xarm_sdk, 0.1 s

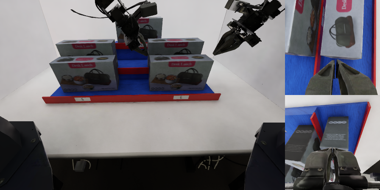R 373 -274 168, 18 55 -82, -98 11 -14, 0. L 377 1 167, 20 -55 -81, -98 -7 -20, 0. Camera -95 5 317, 80 1 -60, 1 -100 -1
right.set_servo_cartesian([373.0, -274.3, 168.0, -170.0, 34.1, -91.0])
right.set_gripper_position(0)
left.set_servo_cartesian([377.0, 0.8, 166.7, -166.3, -33.2, -93.6])
left.set_gripper_position(0)

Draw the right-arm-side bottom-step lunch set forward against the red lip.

right.set_servo_cartesian([372.2, -273.1, 131.9, -170.2, 34.1, -91.3])
left.set_servo_cartesian([377.5, -1.3, 131.3, -166.2, -33.3, -94.3])
